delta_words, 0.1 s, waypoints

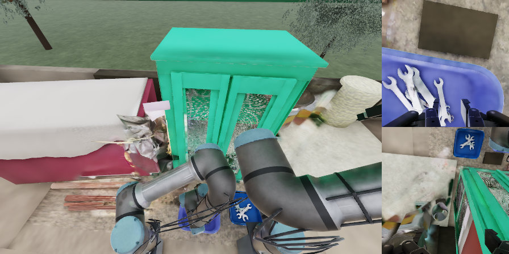R 592 331 351, 1 87 49, -100 2 -1, 88. L 110 1199 317, 11 99 -3, 99 -11 6, 35. Camera 1327, 0 73 68, 100 0 0

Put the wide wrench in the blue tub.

L left 72 down 10 near 3 tipaway 2 ccw 12 tipleft 1 open 1
